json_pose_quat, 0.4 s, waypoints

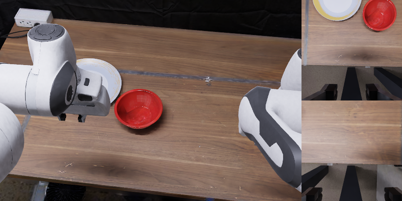R 324 -254 293, -4 -1 -100, 1 -100 1, 78. L 343 253 293, 0 -1 -100, 1 -100 1, 36. Camera -184 -5 1067, 61 7 -79, 11 -99 0
{"right": {"position": [0.324, -0.254, 0.293], "rotation": [0.004, 1.000, 0.004, -0.018], "gripper": 0.078}, "left": {"position": [0.343, 0.253, 0.293], "rotation": [0.003, 1.000, 0.006, 0.001], "gripper": 0.036}}

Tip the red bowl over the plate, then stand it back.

{"left": {"position": [0.500, 0.238, 0.194], "rotation": [0.107, 0.994, -0.001, -0.005], "gripper": 0.043}}
